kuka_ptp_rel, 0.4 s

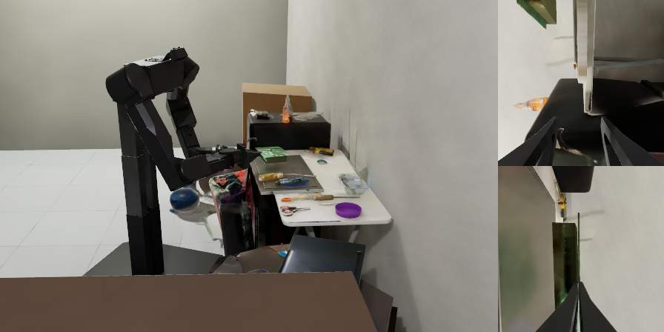R joints -28 -1 85 -77 62 -8 31, 337 247 207, 66 75 0, -1 0 100, 1. L joints -36 -41 -29 85 -72 56 -52, 169 388 128, 94 35 0, 0 0 -100, 44. Camera 1000 -1660 884, -33 88 -34, 94 35 0

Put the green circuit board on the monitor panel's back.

R: PTP_REL {A1 1.10, A2 -1.98, A3 0.88, A4 6.01, A5 0.82, A6 -4.22, A7 -1.87}
R: GRIP(0.0)
L: GRIP(45.3)
